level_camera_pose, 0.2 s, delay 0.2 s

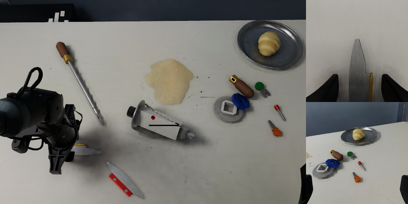R 325 467 114, 6 28 96, 99 14 -10, 100. L -205 628 223, -1 100 -2, 5 2 100, 51. Camera 640, 0 87 49, 100 0 0
R581617278506528596599514490100 L449657306499600498505502600051

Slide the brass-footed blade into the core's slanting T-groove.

L449658306499600499505501600011
